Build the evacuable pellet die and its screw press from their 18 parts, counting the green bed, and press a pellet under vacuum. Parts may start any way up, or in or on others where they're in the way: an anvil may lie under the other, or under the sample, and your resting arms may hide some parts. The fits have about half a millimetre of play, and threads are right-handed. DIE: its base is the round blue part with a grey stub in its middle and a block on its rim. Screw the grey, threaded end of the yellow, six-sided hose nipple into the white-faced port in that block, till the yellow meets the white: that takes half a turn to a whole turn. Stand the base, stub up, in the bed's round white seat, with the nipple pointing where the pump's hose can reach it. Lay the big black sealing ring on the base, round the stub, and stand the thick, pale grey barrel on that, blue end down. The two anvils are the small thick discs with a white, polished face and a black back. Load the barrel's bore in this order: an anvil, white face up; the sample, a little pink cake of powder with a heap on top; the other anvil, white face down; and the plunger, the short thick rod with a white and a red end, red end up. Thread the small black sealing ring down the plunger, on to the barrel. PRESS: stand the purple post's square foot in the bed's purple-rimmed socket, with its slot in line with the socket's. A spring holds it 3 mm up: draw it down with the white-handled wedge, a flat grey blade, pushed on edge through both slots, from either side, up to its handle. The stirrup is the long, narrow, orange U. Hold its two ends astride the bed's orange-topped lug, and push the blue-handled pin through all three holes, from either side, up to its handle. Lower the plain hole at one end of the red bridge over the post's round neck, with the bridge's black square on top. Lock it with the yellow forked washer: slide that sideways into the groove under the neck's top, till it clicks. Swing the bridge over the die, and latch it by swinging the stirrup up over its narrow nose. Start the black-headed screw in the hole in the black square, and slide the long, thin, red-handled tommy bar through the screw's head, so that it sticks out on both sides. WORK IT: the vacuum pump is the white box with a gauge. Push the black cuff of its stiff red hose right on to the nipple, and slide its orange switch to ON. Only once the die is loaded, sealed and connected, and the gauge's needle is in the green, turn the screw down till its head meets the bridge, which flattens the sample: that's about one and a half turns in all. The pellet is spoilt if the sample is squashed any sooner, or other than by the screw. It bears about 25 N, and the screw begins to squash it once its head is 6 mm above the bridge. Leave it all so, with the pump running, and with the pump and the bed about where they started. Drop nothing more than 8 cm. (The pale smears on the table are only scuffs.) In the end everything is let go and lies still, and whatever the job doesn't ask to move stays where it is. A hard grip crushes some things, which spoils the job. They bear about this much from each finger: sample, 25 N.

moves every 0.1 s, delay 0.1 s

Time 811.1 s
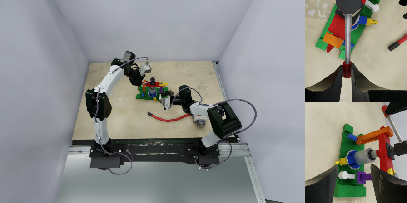C561 R506709375408528527500430572055 L476698396556582516534495406015

L503479502506502493500
L503480502505502494500
L503480502505502494500
L503480502505502494500
L503480502505502494500
L503480502505502494500
L503480502505502494500
L503480502505502494500
L503481502505502494500
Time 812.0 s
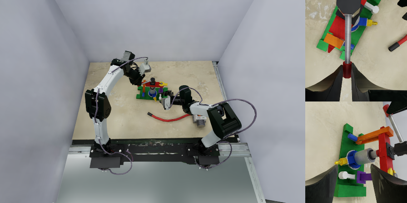C561 R506709375408528527500430572055 L476697396557580517534496406015

L502484502504501495500
L501490501502501497500
L498497499
L497500497
L496501497
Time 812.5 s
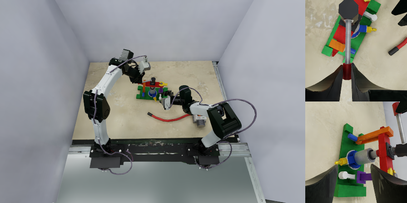C561 R506709375408528527500430572055 L478693398562576520532499405015

L496501497
L496501497
L496501497
L496501497
L496501497
L496501497
L496501497
L498500498
L500499499499500500500
L501498500500501499500
L502497501
L502497501501502498500
L503496502501502497500
L503495502501502497500
L504495502501502497500
